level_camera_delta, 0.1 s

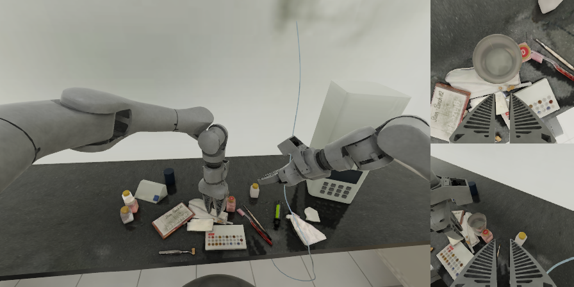R 189 448 501, -42 75 51, 77 0 63, 25. L 0 585 464, 0 100 0, 90 -1 -45, 29. Base. Camera 650, 0 50 86, 100 -1 0

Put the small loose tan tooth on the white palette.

R500500500500500500501 L500504508501500500500 B500500500
